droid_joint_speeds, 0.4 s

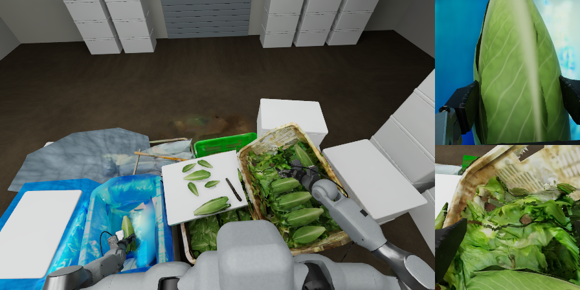R joints -91 6 58 119 90 -33 11, 541 -316 670, 79 23 -57, 29 -96 1, 100. L joints 61 2 36 -89 -107 -14 -5, 306 633 306, 54 19 -82, 34 -94 0, 67. Camera -46 71 1622, 62 -2 -78, -5 -100 -1

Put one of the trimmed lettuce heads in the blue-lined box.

[0.00, 0.00, 0.00, 0.00, 0.00, 0.00, 0.00, 0.00, 0.00, -0.06, -0.01, 0.06, 0.03, 0.00, 0.00, 0.40]
